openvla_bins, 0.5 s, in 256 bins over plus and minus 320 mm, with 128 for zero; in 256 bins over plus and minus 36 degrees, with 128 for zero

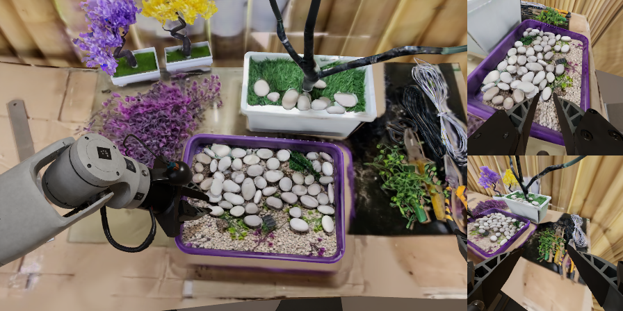R 386 106 662, -32 -46 82, 92 -37 15, 82. L -52 89 785, 63 26 73, 24 83 -50, 30. Camera 827, 0 -38 -92

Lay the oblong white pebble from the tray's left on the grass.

128 128 128 128 128 128 255 128 128 128 128 128 128 94
